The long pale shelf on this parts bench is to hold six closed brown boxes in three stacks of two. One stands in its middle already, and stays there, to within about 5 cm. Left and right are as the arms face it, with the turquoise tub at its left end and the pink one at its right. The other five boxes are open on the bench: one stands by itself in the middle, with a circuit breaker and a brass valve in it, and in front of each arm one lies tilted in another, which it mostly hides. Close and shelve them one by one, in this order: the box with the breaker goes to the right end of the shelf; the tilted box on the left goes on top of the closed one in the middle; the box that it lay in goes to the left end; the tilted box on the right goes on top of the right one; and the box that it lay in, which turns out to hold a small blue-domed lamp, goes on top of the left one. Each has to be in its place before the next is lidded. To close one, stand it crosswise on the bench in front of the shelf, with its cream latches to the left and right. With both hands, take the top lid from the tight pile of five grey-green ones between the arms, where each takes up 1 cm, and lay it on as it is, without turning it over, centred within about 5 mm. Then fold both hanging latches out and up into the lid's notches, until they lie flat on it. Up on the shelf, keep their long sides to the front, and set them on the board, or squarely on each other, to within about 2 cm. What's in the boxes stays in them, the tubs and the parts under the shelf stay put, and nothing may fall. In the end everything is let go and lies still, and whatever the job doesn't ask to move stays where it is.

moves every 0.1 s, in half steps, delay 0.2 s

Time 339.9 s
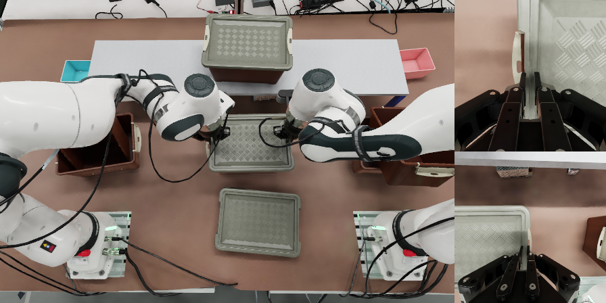C571 R546724336500600499600500500012e621588274 L479723335501600499600499502012e396591280

R498488494 L494492492
R500494492 L496498490
R500500494 L496504492
R500504494 L498506496
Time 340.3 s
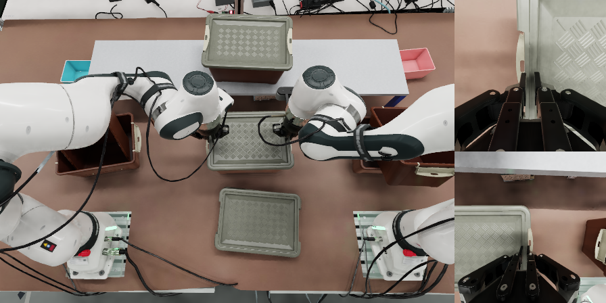C571 R545721337500600500600500501012e622588273 L478721336500600500600500502012e395590279

R500504496 L498506498
R502504496 L498506498
R502504498 L498506498
R502504498 L498504498
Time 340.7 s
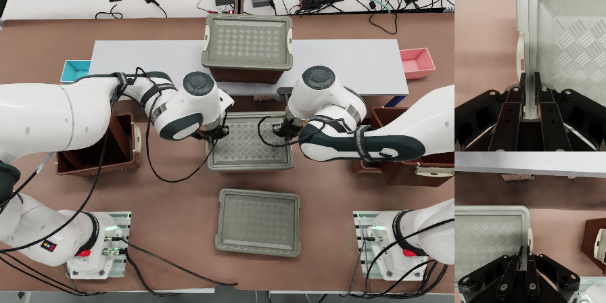C571 R545721336500600500600500502012e622588273 L478721335499600500600501501012e395590279

R502504498 L498504498
R502504498 L500504500
R504504500
R504504500
R504502502
R504502502
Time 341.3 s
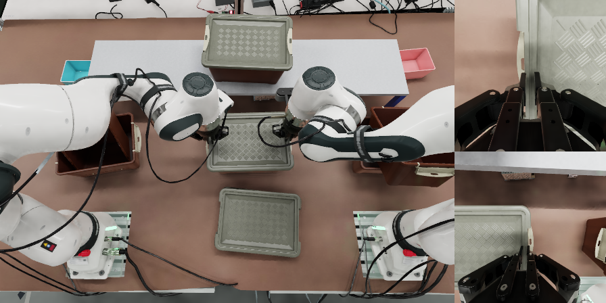C571 R545721336500600500600500502012e622588273 L478721335499600500600501501012e395590279

R504502502
R504510502 L500508500
R502518502 L500516500
R502522502 L500520500
R502524502 L498522500
R502524502 L498520502
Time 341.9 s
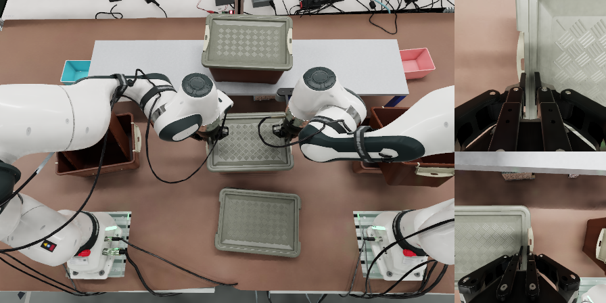C571 R545721336499600500600501502012e622588273 L478722335500600500600500501012e395590279

R500524504 L498518502
R500518504 L498514504
R500516506 L496510504
R500512506 L496506506
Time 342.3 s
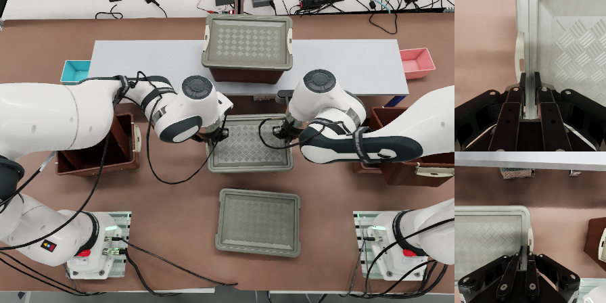C571 R545723335499600500600501502012e621588274 L478724334501600499600499501012e396591280

R500510508 L496504506
R500510508 L496504506
R500510506 L496504506
R500510506 L496504506
R500508506 L498502506
R502506506 L498502506
